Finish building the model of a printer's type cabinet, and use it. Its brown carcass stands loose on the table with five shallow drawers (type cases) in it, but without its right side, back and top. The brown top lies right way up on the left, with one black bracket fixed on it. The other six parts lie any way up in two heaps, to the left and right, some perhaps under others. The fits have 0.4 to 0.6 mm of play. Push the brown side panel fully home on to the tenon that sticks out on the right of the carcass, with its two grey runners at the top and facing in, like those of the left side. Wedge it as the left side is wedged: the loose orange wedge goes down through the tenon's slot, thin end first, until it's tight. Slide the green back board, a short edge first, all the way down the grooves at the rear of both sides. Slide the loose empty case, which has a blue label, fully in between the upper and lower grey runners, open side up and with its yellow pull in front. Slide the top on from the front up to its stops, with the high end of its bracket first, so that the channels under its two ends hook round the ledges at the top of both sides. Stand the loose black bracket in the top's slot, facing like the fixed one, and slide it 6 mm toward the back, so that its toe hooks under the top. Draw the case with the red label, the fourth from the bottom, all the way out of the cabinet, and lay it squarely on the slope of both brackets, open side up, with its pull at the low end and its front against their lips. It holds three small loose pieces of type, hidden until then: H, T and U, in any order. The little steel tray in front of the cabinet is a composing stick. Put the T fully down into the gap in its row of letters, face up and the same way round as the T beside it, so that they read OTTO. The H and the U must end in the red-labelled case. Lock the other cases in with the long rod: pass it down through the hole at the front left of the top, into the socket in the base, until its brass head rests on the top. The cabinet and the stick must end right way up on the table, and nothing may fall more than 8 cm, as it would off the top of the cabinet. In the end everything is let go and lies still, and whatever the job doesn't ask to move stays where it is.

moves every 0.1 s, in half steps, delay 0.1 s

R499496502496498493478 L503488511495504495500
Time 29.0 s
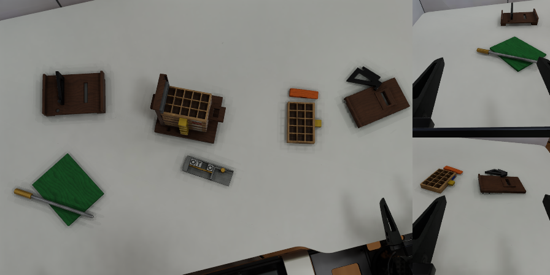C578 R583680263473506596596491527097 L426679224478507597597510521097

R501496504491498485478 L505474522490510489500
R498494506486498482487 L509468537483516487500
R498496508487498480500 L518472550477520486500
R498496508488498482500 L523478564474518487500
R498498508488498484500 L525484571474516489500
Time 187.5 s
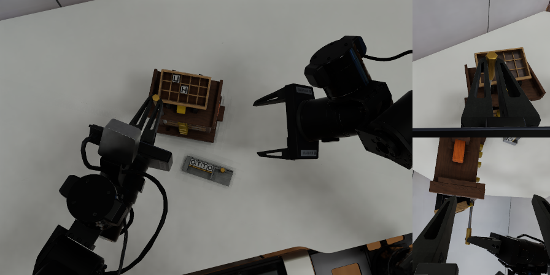C578 R519670286433574504505510401076 L481654294534516593594499465011

L501520502
L501520502
L499522502496500499500
L499522502
L500522500
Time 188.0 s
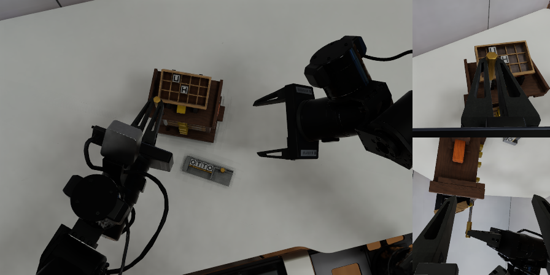C578 R519670286433574504505510401076 L481658294534516592594498465011

L500520500
L500522500
L500520500
L500520500
L500520500
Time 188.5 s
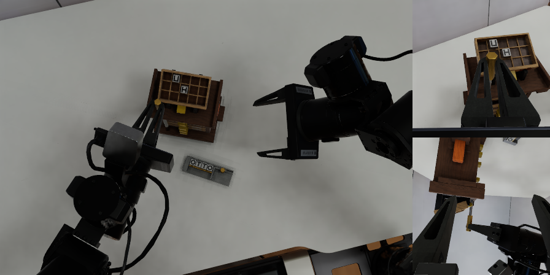C578 R519670286433574504505510401076 L481661294534517592594498465011

L500520500
L500520500
L500516500
L500510500
L500506500
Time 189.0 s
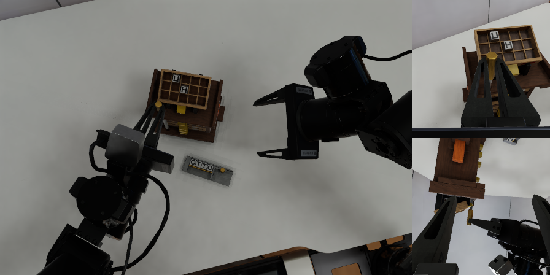C578 R519670286433574504505510401076 L481664294534517592594498465011

hold
hold
L500508500
L500514500
L500516500
L500516500
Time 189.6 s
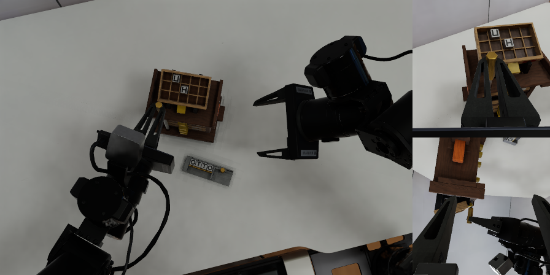C578 R519670286433574504505510401076 L481665294534517592594498465011

L500514500
L500512500
L500512500
L500510500
L500512500
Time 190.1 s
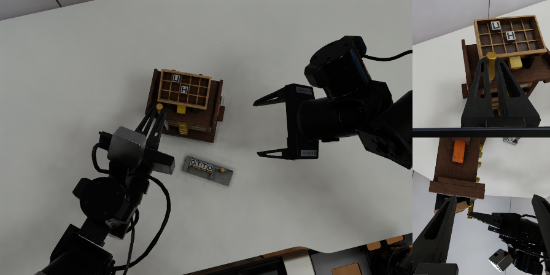C578 R519670286433574504505510401076 L481668294534517592594498465011

L500510500
L500510500
L501508498
L501508498
L501506498
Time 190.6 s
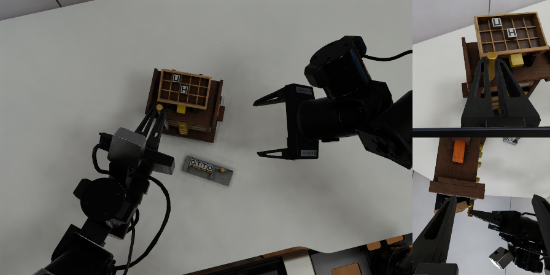C578 R519670286433574504505510401076 L481668294534516593594498466011

L500506500
L500506500
L500504500
L500504500
L502504501
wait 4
L500496500499500502490
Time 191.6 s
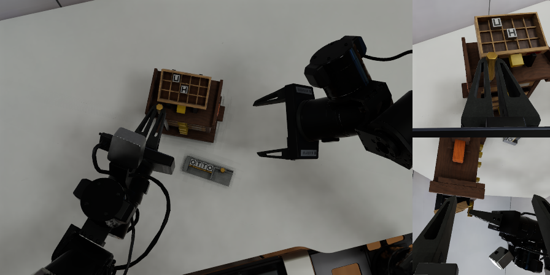C578 R519670286433574504505510401076 L481668294534516593594498466011

L498490499
L498492499500500500522
L498488499502500499522
L500488500502500499517
L500488500
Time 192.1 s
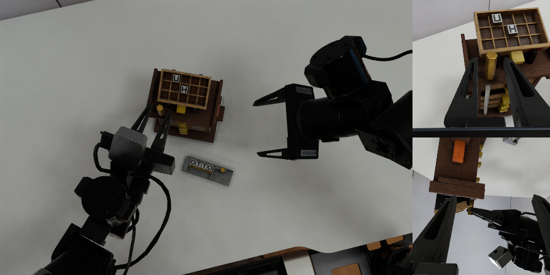C578 R519670286433574504505510401076 L481670294534519592594498465030

L500488500
L500486500
L498488499
L495490486
L492492473502500499500
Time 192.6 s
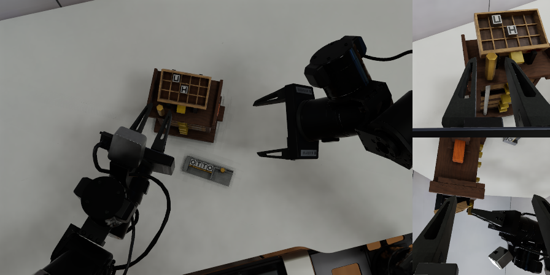C578 R519670286433574504505510401076 L481669294534518592594498465031

L488494466
L488494466
L492492475
L490490481
L489492487
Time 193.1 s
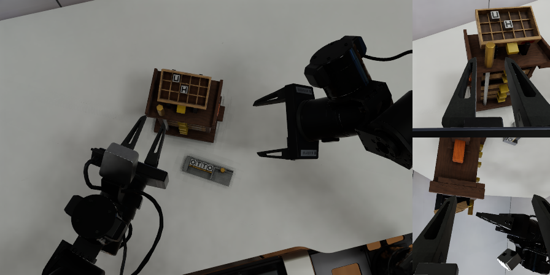C578 R519670286433574504505510401076 L479667289534517592594498465031

L487494488
L487496488
L485496488
L484494490
L489496493
